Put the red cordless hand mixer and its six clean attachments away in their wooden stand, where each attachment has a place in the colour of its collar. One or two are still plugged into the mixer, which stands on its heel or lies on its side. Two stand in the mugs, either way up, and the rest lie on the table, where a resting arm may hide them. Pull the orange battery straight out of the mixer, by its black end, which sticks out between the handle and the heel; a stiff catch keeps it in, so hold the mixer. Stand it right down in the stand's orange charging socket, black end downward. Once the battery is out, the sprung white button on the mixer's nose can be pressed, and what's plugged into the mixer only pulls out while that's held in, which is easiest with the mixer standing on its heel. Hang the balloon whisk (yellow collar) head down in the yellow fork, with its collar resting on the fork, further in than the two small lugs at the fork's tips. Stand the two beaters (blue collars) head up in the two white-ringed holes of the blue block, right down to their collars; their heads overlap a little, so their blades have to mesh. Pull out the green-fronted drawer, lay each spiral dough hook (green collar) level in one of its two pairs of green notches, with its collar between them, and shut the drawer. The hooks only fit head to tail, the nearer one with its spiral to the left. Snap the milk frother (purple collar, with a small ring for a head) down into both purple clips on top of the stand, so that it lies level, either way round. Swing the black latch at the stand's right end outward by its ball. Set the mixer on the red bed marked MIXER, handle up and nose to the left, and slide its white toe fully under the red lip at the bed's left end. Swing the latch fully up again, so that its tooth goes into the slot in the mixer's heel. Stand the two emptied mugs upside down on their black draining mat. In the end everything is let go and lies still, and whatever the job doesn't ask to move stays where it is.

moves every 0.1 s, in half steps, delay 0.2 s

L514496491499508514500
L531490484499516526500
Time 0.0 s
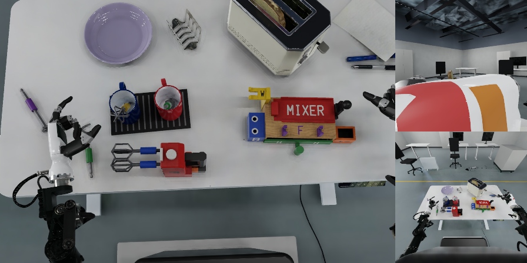C575 R606713338438466571575502566098e604707219 L433730321556455570432524570102e434714206

L535490480498518530474
L535490478498518530474
L535492478498518532491e457482482
L535492480498518532500e457480486
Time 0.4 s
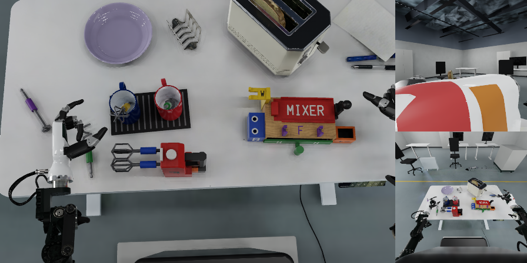C575 R606713338438466571575502566098e604707219 L439728318570467563437513577082e430712204

L537494478498520532500
L535492478498520530500
L535496478498518530500
L537496478498518530500
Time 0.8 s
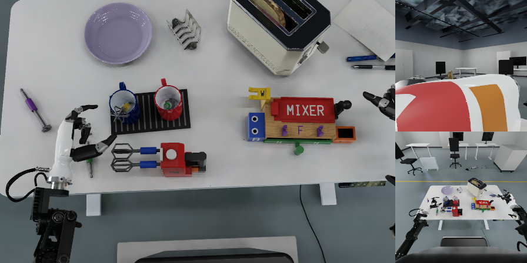C575 R606713338438466571575502566098e604707219 L447727314584486553447500585077e423709201

L537498478498520530500
L537498480498520530500
L537500480498518530500
L537498480500518530500
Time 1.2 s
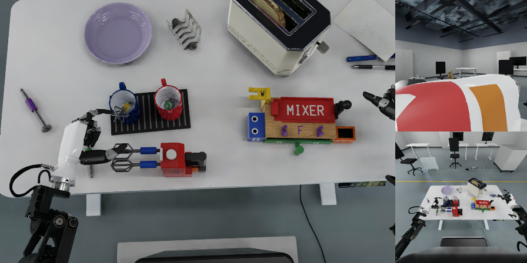C575 R606713338438466571575502566098e604707219 L454726309591506541460490591077e417705200

L537500480500520530500
L537502482498520530500
L537502482498520532500
L539502482500520532500
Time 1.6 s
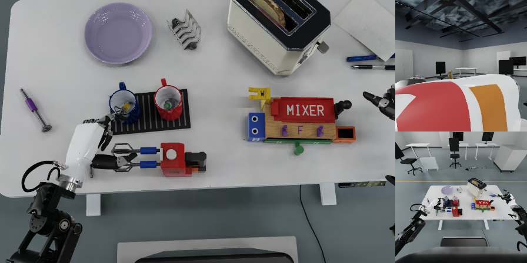C575 R606713338438466571575502566098e604707219 L462727304592531526478483596077e412701201

L539504482500518530500
L539506480500518530500
L535506482501518526500
L529506485499516522500
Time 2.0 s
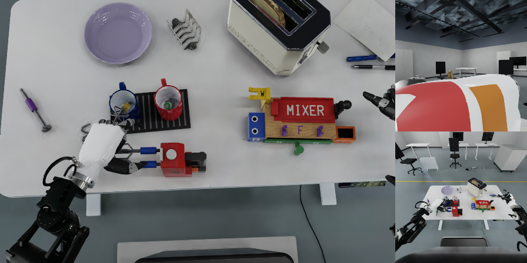C575 R606713338438466571575502566098e604707219 L469728301586549515493481598077e409699204

L523504489499512520500
L514500495501506510500
L512500495502506508500
L512504495499506510500
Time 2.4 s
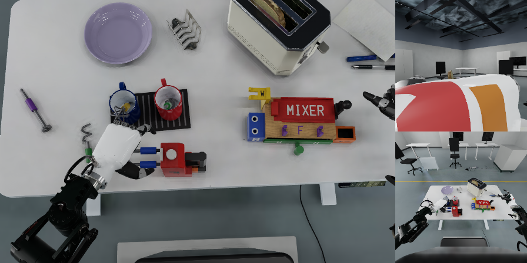C575 R606713338438466571575502566098e604707219 L474730298578562507506481598077e408698209

L514502495499506510500
L514502495499506510500
L514502493499508510500
L514500493502508508500
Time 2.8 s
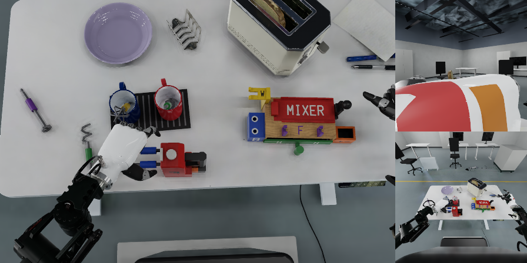C575 R606713338438466571575502566098e604707219 L476731297574568504511482598077e408698211

L508500496
hold
hold
hold
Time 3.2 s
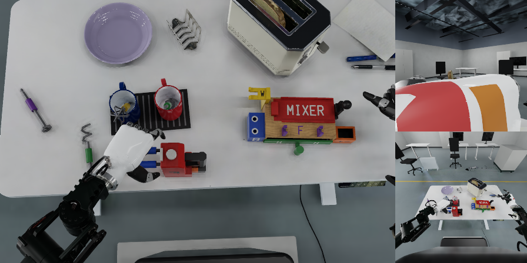C575 R606713338438466571575502566098e604707219 L478731296571571501516483597077e409698212

L512510501
L520520501
L522522499
L516516501498498500500
L510508501
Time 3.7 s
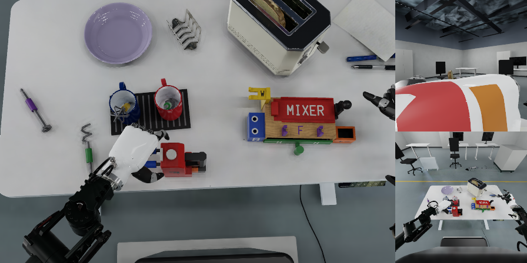C575 R606713338438466571575502566098e604707219 L481734296571571501516482597077e410699213

L508508500
L508510500e497494512
L510510501e495494514
L508510500
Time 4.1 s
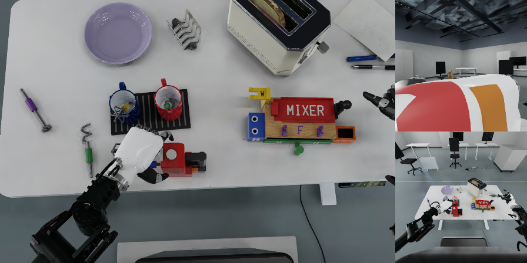C575 R606713338438466571575502566098e604707219 L483736296571571501515483597077e412701214

L510512501
L508508500
L506504498500500500468
L502502498500500500468e496494506
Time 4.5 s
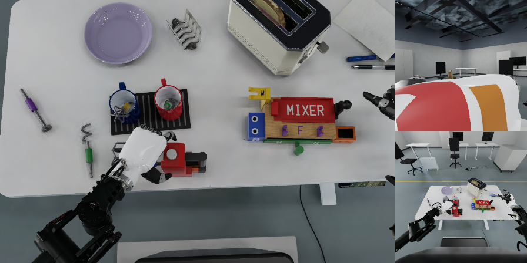C575 R606713338438466571575502566098e604707219 L485738296570571502515483597077e412701215

L502502496500500500487e494494506
L502502498500502500487
L502502498498502500487
hold
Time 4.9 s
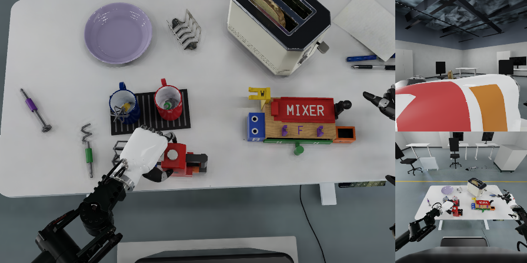C575 R606713338438466571575502566098e604707219 L485738296571571502515482597061e412700216

hold
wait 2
R479508481498494492500
R456518462497488486500
R450524453497486482500
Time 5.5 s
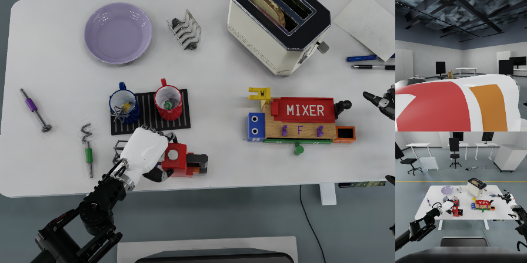C575 R605713337437467570574501567098e604707218 L486738296571571502515483597061e412700216

R470514468499492488500
R469514470499492490460
R454520462497488484460
R448524455497486482484
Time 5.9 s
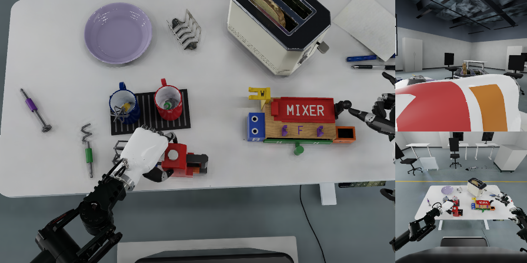C575 R596716329428475565568494573074e605708211 L486738296571571501515483597061e412700216

R467514470499492488500
R467516470497492488500
R454522464497488484500
R448526457497486484500
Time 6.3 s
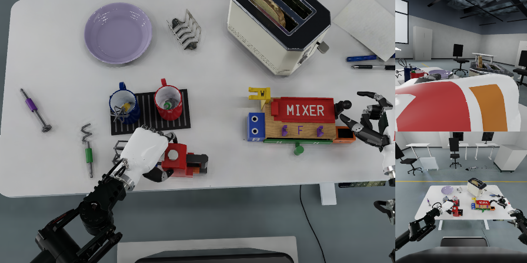C575 R587720322421485559561488579058e605707205 L486738296571571501515483597061e412700216

R467514472499492490500
R465516474497492488500
R452524467497486482500
R444526463497484482500
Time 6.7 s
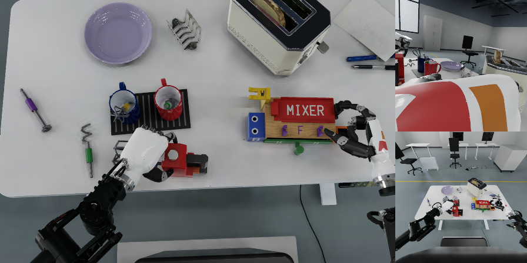C575 R579724316416493554554485583058e606706201 L486738296571571501515483597061e412700216

R465516476499492490500
R463518478497492490500
R449526473497488484500
R442528469497484482500
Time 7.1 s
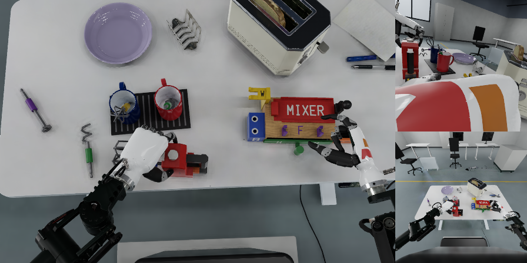C575 R570728310411504546545481587058e606706198 L486738296571571501515483597061e412700216

R463518480499490488500
R463520484499490488500
R449530479497488484500
R439530479497486482500
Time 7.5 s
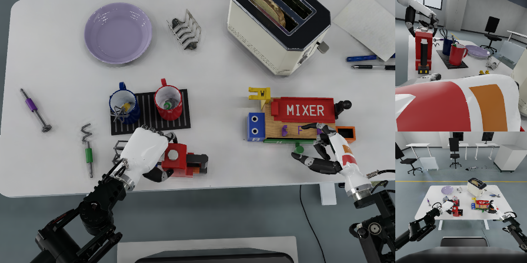C575 R559734305409517537533477592058e606706197 L486738296571571501515483597061e412700216

R461516488499490490500
R460516490499490490500
R447530487497488484500
R437532485497486482500
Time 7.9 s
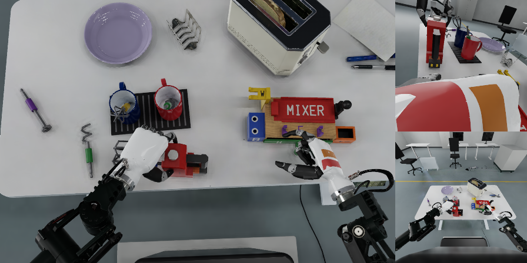C575 R551739302408526530524476594058e605706199 L486738296571571501515483597061e412700216

R458518492499490490500
R458518494499490490500
R446532493497486484500
R436534493497484484500
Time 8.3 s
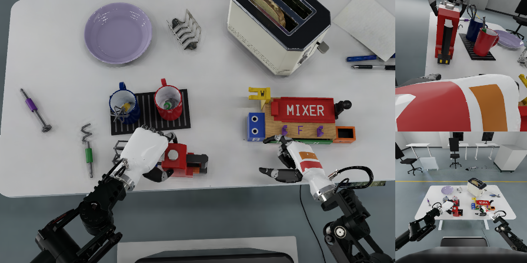C575 R541745299410537522513476596058e603708202 L486738296571571501515483597061e412700216

R460520498499490488500
R458522498499490488500
R446534497499488484500
R440534497497486484500
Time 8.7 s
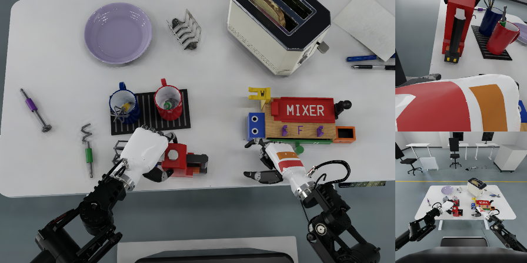C575 R531751298413547513502477597058e600710207 L486738296571571501515483597061e412700216

R458522498499490490500
R466516500498492492500
R468522500499494490500
R468516500498494492500
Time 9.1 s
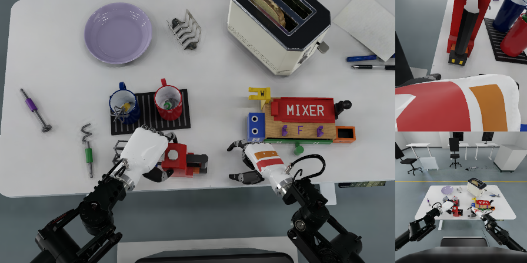C575 R521757297417556505492479597058e595713213 L486738296571571501515483597061e412700216

R474514499498494494500e497498528
R480510501500494494500e501496528
R488510501500496494500
R488508501500498496500
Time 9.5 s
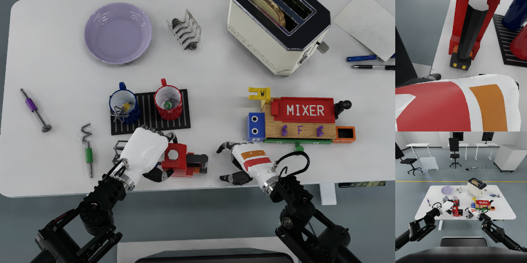C575 R515761297420561501487481597057e592713218 L486738296571571501515483597061e412700216

R486508499500496496500
R486508499
R488508499498496496500e501496522
R492504500e505494522
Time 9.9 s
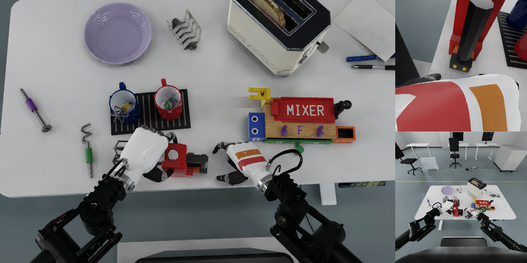C575 R513763297422563500484481597057e591713221 L486738296571571501515483597061e412700216

R500500504
hold
hold
hold
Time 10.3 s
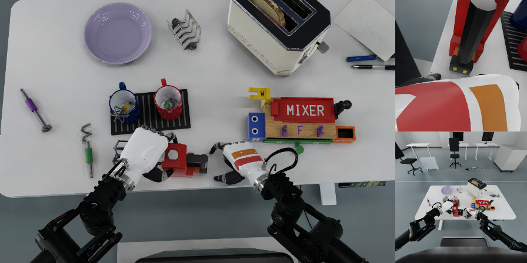C575 R512763297423564498482482597057e591713223 L486738296571571501515483597061e412700216

hold
R488506497500504500500 L498504500
R480508495500508500500 L498504500
R474508491500506502500 L498506500
R480506491500504500500 L498506500
R488504493 L498506500
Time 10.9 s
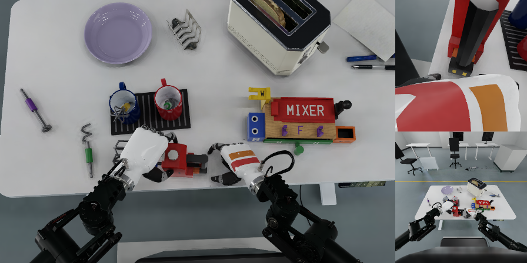C575 R510764297423564501485481597057e589713223 L486738296571571501516483597061e412700216

R488502497e499498512 L498506500
R486504499e497498514 L498506500e494492508
R486504501 L498506500e493492510
R484502499 L498506500
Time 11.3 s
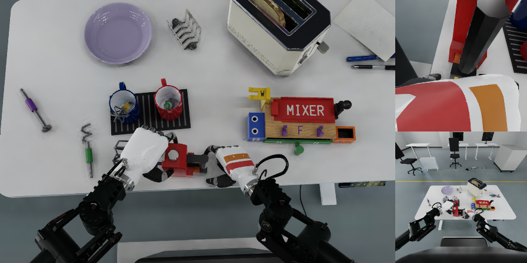C575 R507766296424565502487482597057e587714223 L486738296571570501515482597061e411700217

R488500499 L496506500
R494500500500502502466 L496508500
R498500500500502502466 L496508500
R496502496500500500486e504498506 L496506500
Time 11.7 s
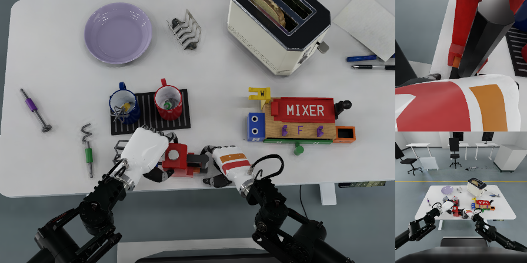C575 R505766296424564502487481597049e586714224 L486738296571570501516482597061e411699217

R496500498500500500486e504498508 L496506500
R498500498498498500486 L496506500
R498500496 L496506500
R496500496 L496506500
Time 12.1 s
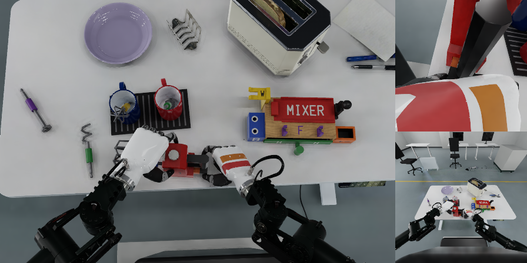C575 R505766296423564503488481598040e586714225 L486738296571570501516482597061e411699217

R498500498 L496506500
R498500498 L496506500
R498500498 L496506500
R498500498 L496506500
L496506500
L496506500
L496506500
L496506500
L496506500
L496506500
L496506500
R510502497 L496506500
R520502497 L496506500
R536502498 L496506502
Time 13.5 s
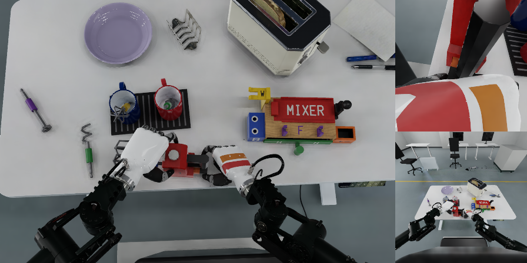C575 R505766296423564502487482597040e588713225 L486738296571570501516482597061e411699217

R546502498 L494506504
R550504501 L492506504
R546504500 L492506504
R540502502 L492506504
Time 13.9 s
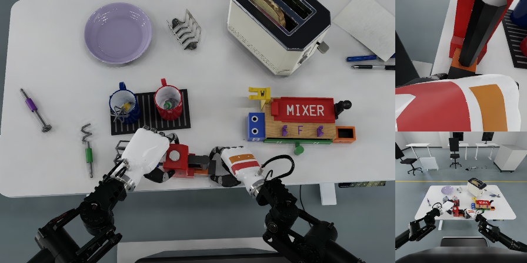C575 R512766295423564501487482597040e592712223 L487738296571570501516483597061e411699217

R526498507 L492506504
R522498507 L492506504
R522498507 L492506504
R524498507 L492506504
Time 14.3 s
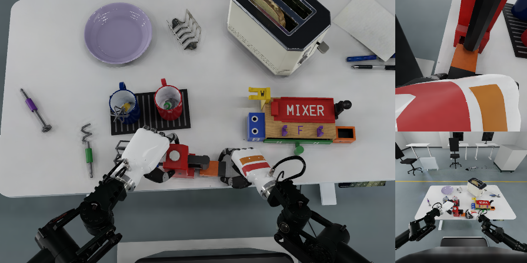C575 R517766294423564500486483598040e596711222 L487738296571570501516483597061e411699217

R522496507 L492506504
R522498507 L492506504
R522498509 L492506504
R520498509 L492506504
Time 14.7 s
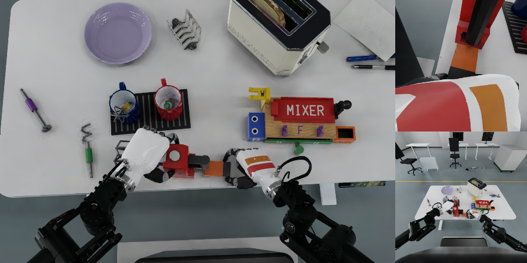C575 R520766294423564500486483598040e598710221 L487738296571570501516483597061e411699217

R514496507 L492506504
R510496507 L492506504
R508498508 L492506504
R506498508 L492506504
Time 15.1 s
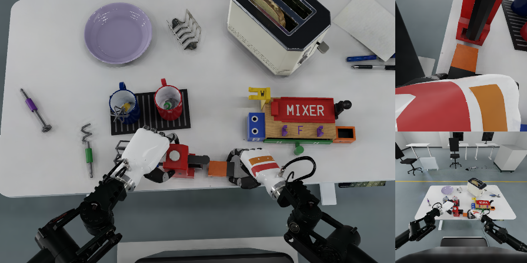C575 R522766294423564500486483598040e600710221 L487738296571570501516483597061e411699217

R506498508 L492506504
R506498508 L492506504
R506498506 L492506504
R504498504 L492506504
L492506504
L492506504
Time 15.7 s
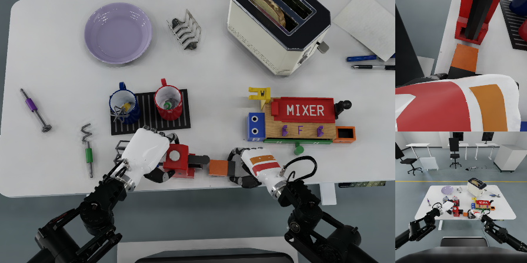C575 R523766295423564501487482598040e600709220 L487738296571570501516483597061e411699217

L492506504
L492506504
L492506504
L492506504500496502521
L492506504500496502521
L494506502500498502511
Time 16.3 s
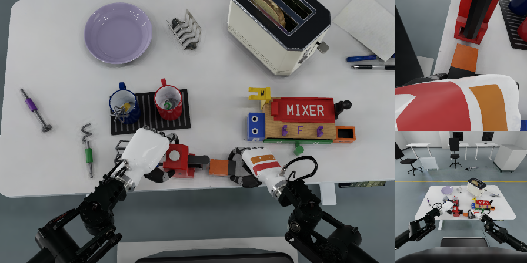C575 R523766295423564502487482598040e600709221 L486738296571570501516483597063e411699217

L500494504
L500494504
L500494504
L500496504
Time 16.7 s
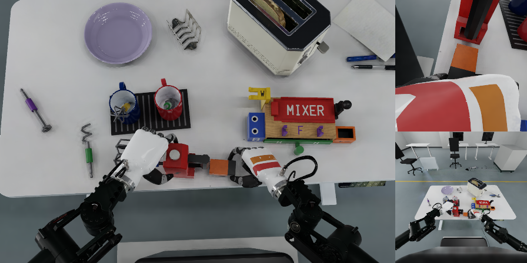C575 R523766295423564502487482598040e600709221 L486739296570571501515484597071e411699217

hold
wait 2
R510470503502498498490 L480478501
R520438503504496496490 L460460500
R537428516511488489490 L450454507492500494500
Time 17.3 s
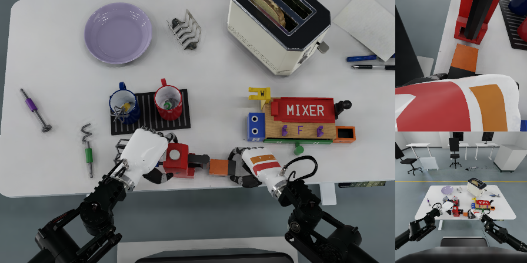C575 R524765295424564502487482597040e601709221 L485738296571571501515483597071e410698217

R549434525517480481490 L447456511483500487500
R548440531519478479490 L453462522481498485500
R543444528517478481490 L463472526477500481500
R529462520511484487490 L475484519483500487500
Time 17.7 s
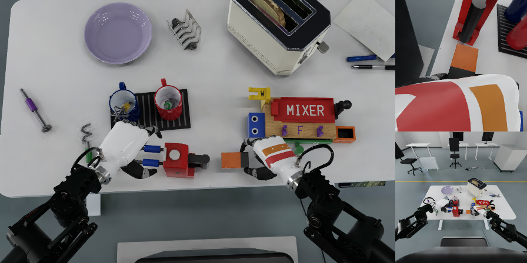C575 R531751298430572500475476594040e610702224 L476729297576565495514491599071e404691217

R525460519513484485490 L479482523483498487473
R525450523517478481490 L483478523475500479473
R517464519513486487490 L485482521487498487489
R511464519513486487490 L495482520485498487500
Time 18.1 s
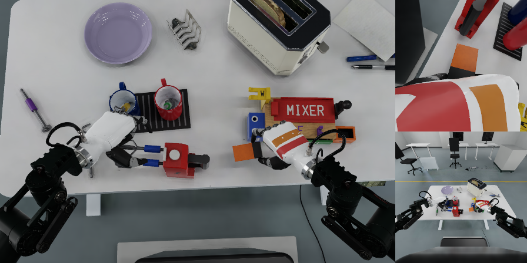C575 R538740304441581499456469585040e616694229 L470724302585551484514508599048e403688222

R509452520515480481490 L503478522473500479500
R502438530519476477490 L510472533473500477500
R493438528519476477490 L520472531473500475500
R479438527519476479490 L534470532471500474500
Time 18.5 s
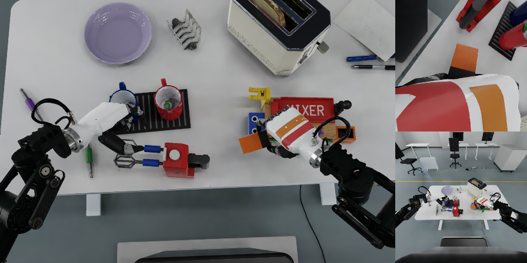C575 R540732308450587501444467576040e618688234 L470721306590538478515520597048e405687228

R469440526519476479490 L544472532471500476500
R477464517511486487490 L531482520485500487500
R471466515511486489490 L535486518487500487500
R461460516513480483490 L551482523477500481500e530488546
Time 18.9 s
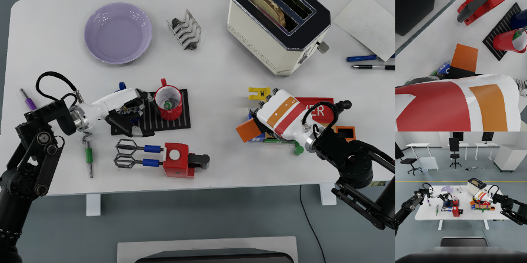C575 R536720313464593506427468561040e617681244 L478715312595517473520536591048e412687239

R465460514513484489490 L545484518483502485500e522482539
R465464514511486489490 L543488518485500489500
R457466514511484485490 L555484519481500485500
R453460516513484487490 L559484517483502485500
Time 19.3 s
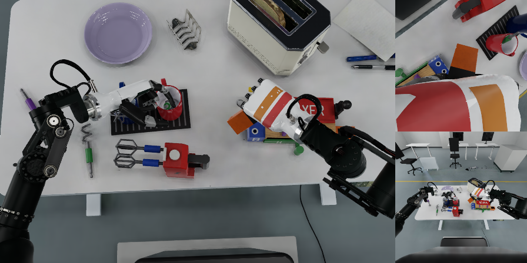C575 R529713316474596510418472549040e612677251 L487711316596501472524545586048e418686246

R474478509506492492490 L532492510490500493500
R480484507504494494490 L526496507492500494500e511484519
R478484507504492492490 L530494510490500491500e515482521
R476482507506492492490e485468523 L528496509490502495500
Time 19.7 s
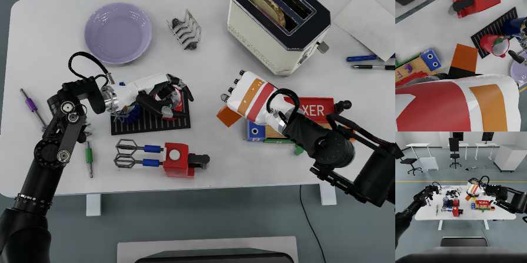C575 R523707318479597515413475541040e608673257 L495709318596491472529550582048e424686251

R480486505504494494490e489468519 L524496505492502496500
R488488507504496494490 L520496505494500496500
R488492505 L516498503494500496500
R488494501502496496490 L514498503
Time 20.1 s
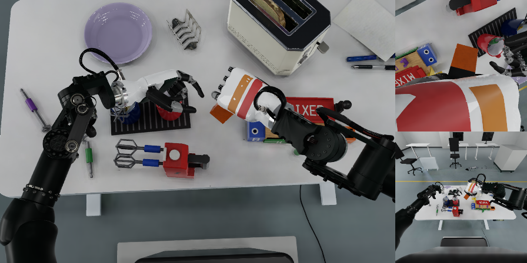C575 R519704320483597517410477536040e605668261 L500708320595485472531554578048e427684255

R490494501502496496490 L512498505496500498500e505486510
R490494503502496496490 L514496505494500496500e505484512
R490496503e494478508 L510500505
R494498502e498482506 L508500502
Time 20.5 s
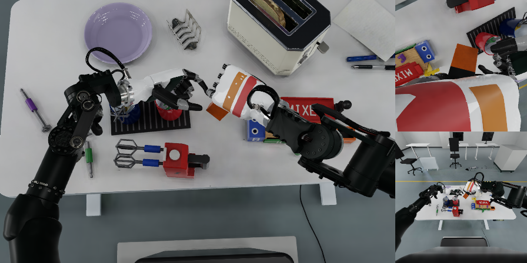C575 R517702320484597519408479533040e603666263 L503707321594481473533555576048e429683256

hold
hold
hold
hold
